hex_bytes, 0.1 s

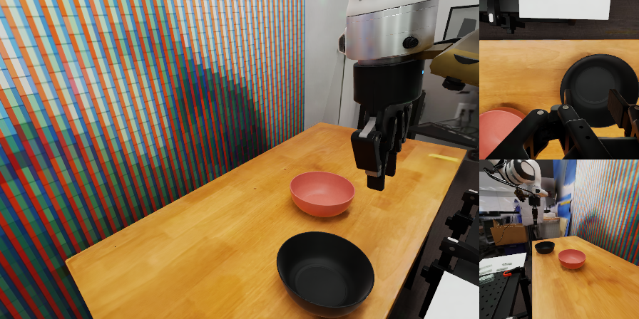R 193 204 327, 12 99 -2, -72 7 -69, 42. Camera 454, -3 44 90, 100 8 0

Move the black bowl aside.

7B78E78CA86C7BD805853
